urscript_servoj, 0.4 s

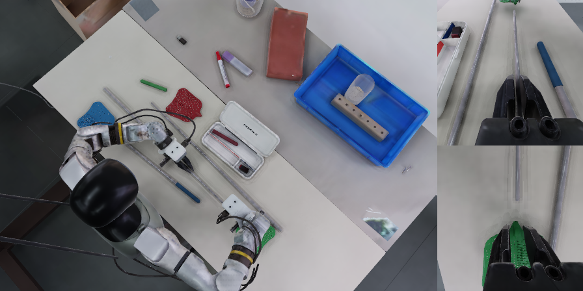R joints -21 -87 35 -10 16 11 64, 204 -251 40, -1 22 -98, 100 -7 -3, 17. L joints -28 34 -42 3 -15 8 -54, 220 -25 23, -5 -88 -48, -100 6 0, 6. Camera 65 -269 1431, 19 16 -97, 65 -76 1
servoj([-0.3579, -1.5249, 0.6178, -0.1680, 0.2797, 0.1838, 1.1093]) # right
rq_move(202) # right
servoj([-0.4903, 0.5972, -0.7279, 0.0485, -0.2694, 0.1413, -0.9401]) # left
rq_move(236) # left

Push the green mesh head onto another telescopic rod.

servoj([-0.3698, -1.5197, 0.6179, -0.1957, 0.2710, 0.2197, 1.0995]) # right
rq_move(249) # right
rq_move(253) # left
